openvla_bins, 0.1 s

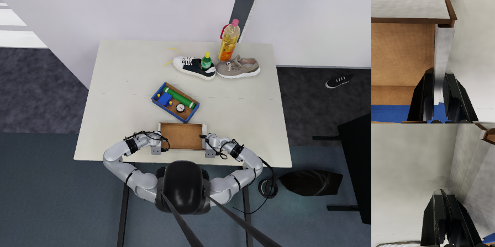R 127 80 1007, -3 -1 100, -100 -8 -3, 0. L -145 68 1009, 0 -2 100, -100 -4 0, 9. Camera 1000, 2 -33 -95

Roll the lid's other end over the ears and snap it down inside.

128 127 126 128 115 132 0 128 128 128 128 127 128 0
